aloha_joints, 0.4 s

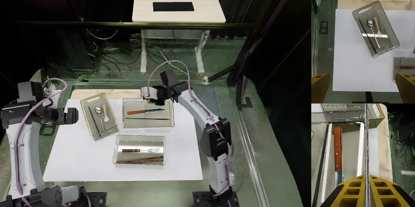R joints 27 123 116 -46 -29 -64, 450 9 205, 25 67 -70, 93 4 37, 3. L joints 14 77 98 -83 6 10, 276 361 320, 48 0 -88, 3 -100 2, 94. Camera -103 -1 959, 57 -3 -82, -1 -100 3
[0.240, 1.347, 1.706, -1.443, 0.111, 0.179, 1.00, 0.465, 2.141, 2.018, -0.796, -0.509, -1.119, 0.03]

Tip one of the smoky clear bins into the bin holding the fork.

[0.240, 1.347, 1.706, -1.443, 0.111, 0.179, 1.00, 0.606, 1.875, 1.723, -0.426, -0.360, -1.236, 0.00]
